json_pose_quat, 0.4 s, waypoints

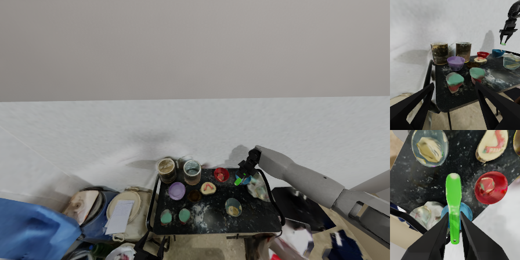R 547 -254 138, -14 15 -98, 77 64 -1, 24. L 258 248 107, 96 -28 -5, -28 -96 0, 84. Base. Camera 157 59 897, 74 0 -67, 0 -100 0
{"right": {"position": [0.547, -0.254, 0.138], "rotation": [0.095, -0.423, -0.900, -0.040], "gripper": 0.024}, "left": {"position": [0.258, 0.248, 0.107], "rotation": [0.099, 0.719, -0.104, 0.680], "gripper": 0.084}, "base": [0.000, 0.000, 0.000]}

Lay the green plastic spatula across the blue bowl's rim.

{"right": {"position": [0.590, -0.274, 0.133], "rotation": [0.092, -0.412, -0.905, -0.043], "gripper": 0.000}, "left": {"gripper": 0.085}}
